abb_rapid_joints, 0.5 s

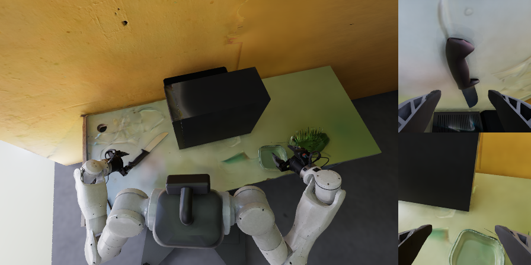R joints -132 -64 166 -131 19 48 78, 248 -395 268, 74 33 -59, 41 -91 -1, 82. L joints 122 -59 -128 -115 -169 -18 78, 289 338 77, 46 -41 -78, 78 61 14, 62. Camera -47 -40 1197, 39 1 -92, -2 -100 -2
T_ROB_R: MoveAbsJ [-132.5,-63.5,165.6,-130.7,19.1,48.2,77.7], vmax, fine, tool0;
T_ROB_R: g_MoveTo 82.4;
T_ROB_L: MoveAbsJ [122.2,-58.7,-128.3,-115.2,-169.4,-18.4,77.7], vmax, fine, tool0;
T_ROB_L: g_MoveTo 62.2;

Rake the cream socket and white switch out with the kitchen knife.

T_ROB_L: MoveAbsJ [120.2,-62.4,-128.7,-113.9,-168.9,-24.7,80.6], vmax, fine, tool0;
T_ROB_L: g_MoveTo 60.8;
